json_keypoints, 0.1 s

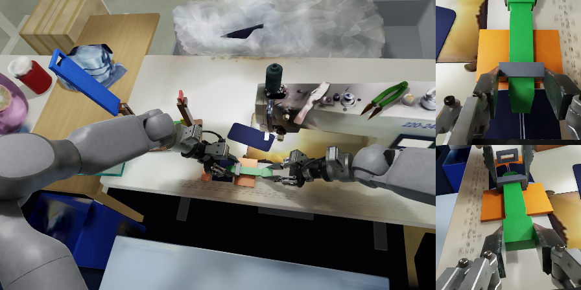R 476 12 21, 10 87 -48, 99 -12 0, 30. L 487 104 21, -6 -64 -76, -99 11 -1, 42. Camera 154 -2 870, 44 18 -88, 8 -98 -16
{"right": {"points": [464.2, -92.8, 78.3, 451.4, 14.9, 21.2, 500.9, 9.1, 21.0]}, "left": {"points": [494.8, 181.3, 113.0, 456.6, 107.7, 20.9, 518.1, 100.9, 21.6]}}

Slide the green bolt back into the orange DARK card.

{"right": {"points": [466.0, -83.0, 79.2, 467.8, 23.5, 23.0, 487.6, 21.2, 22.9]}, "left": {"points": [494.9, 181.4, 113.0, 477.2, 105.5, 21.2, 497.0, 103.3, 21.4]}}
